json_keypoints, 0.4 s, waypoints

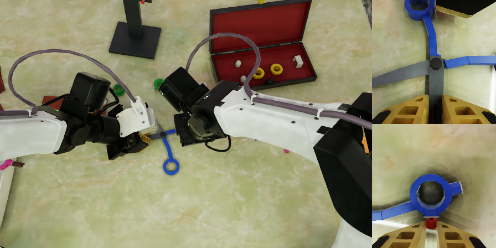R 304 -50 16, 28 4 -96, 18 -98 1, 9. L 290 66 15, 16 -68 -71, -97 -23 1, 12. Camera 2 3 707, 42 -4 -91, -2 -100 4
{"right": {"points": [270.4, -55.0, 131.1, 301.6, -35.9, 15.9, 306.8, -64.2, 16.2]}, "left": {"points": [271.4, 148.1, 101.2, 274.6, 62.5, 15.5, 306.1, 70.1, 15.3]}}

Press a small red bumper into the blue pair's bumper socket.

{"right": {"points": [271.0, -55.5, 130.4, 300.9, -29.8, 15.2, 308.6, -71.3, 15.6]}, "left": {"points": [270.4, 147.7, 100.8, 277.9, 63.1, 15.5, 297.5, 67.5, 15.2]}}
